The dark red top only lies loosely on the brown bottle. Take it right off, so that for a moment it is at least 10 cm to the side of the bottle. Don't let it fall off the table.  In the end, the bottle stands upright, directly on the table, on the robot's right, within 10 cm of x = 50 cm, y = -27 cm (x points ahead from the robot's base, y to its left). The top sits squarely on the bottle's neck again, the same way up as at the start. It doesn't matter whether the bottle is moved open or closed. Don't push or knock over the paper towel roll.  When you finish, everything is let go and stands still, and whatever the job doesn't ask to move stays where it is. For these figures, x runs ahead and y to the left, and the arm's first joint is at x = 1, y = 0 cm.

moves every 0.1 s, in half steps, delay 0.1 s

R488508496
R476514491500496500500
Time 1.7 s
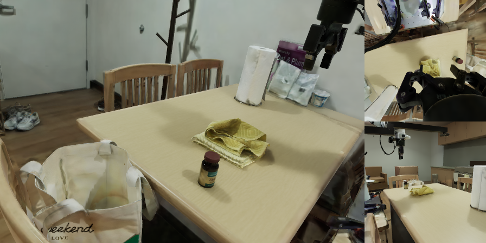C525 R590529412503600500421503439088e687437348

R447532478500492502500
R417550468500490502500
R387568455498486502500
R367580448496486502500
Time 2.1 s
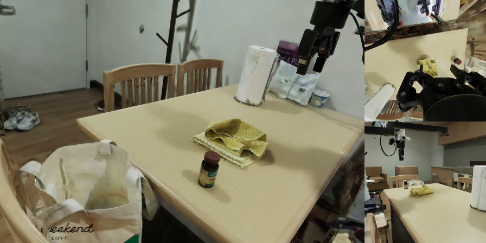C525 R584533409503600502424504436088e683436351

R353584446494484502500
R345584446494484502500
R343588446494484502500
R343590450494482502500
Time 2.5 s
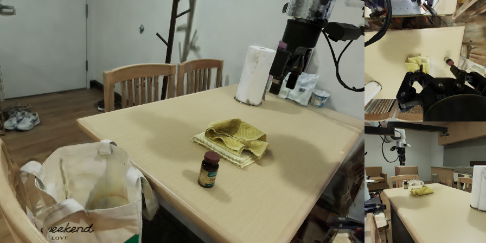C525 R566545401501600502430502429088e669433360

R351598456496484500500
R357604460496484500500
R375608466498488500500
R393608471498492500500
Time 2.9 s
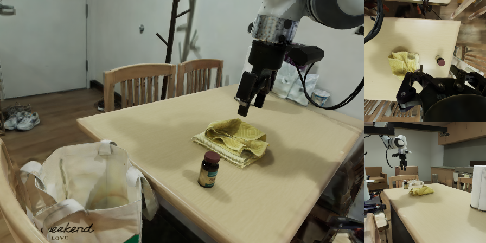C525 R548559394500600501437501422088e650434372

R418598482
R438586488
R456564497
R468544501
